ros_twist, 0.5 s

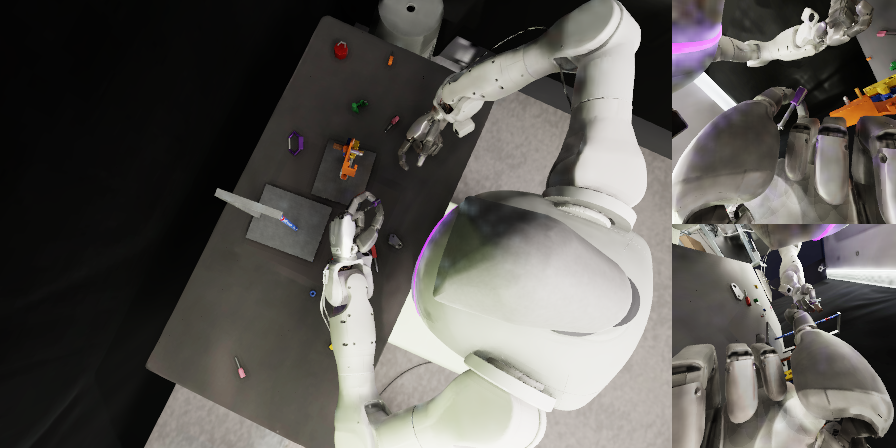R 265 -221 100, -27 96 1, -34 -11 93, 49, tips -58 -57 202, -55 -115 202, -29 -70 100, -9 -76 95, 8 -85 85. L 319 -57 220, -34 -93 -11, 94 -34 -4, 10, tips -41 88 189, -41 105 190, -23 78 97, -4 79 90, 17 85 83. Camera 347 107 1089, 4 -9 -100, -90 -44 0

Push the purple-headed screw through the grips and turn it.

right_twist: {linear: {x: 0.006, y: 0.050, z: 0.022}, angular: {x: 0.24, y: 0.10, z: -0.08}}
right_gripper: {position: 0.051}
right_thumb: {thumb_x: 0.000, thumb_y: 0.000, thumb_z: 0.000}
right_index: {index_x: 0.000, index_y: 0.000, index_z: 0.000}
right_middle: {middle_x: 0.000, middle_y: 0.000, middle_z: 0.000}
right_ring: {ring_x: 0.000, ring_y: 0.000, ring_z: 0.000}
right_little: {little_x: 0.000, little_y: 0.000, little_z: 0.000}
left_twist: {linear: {x: 0.000, y: 0.000, z: 0.000}, angular: {x: 0.00, y: 0.00, z: 0.00}}
left_gripper: {position: 0.000}
left_thumb: {thumb_x: 0.000, thumb_y: 0.000, thumb_z: 0.000}
left_index: {index_x: 0.000, index_y: 0.000, index_z: 0.000}
left_middle: {middle_x: 0.000, middle_y: 0.000, middle_z: 0.000}
left_ring: {ring_x: 0.000, ring_y: 0.000, ring_z: 0.000}
left_little: {little_x: 0.000, little_y: 0.000, little_z: 0.000}
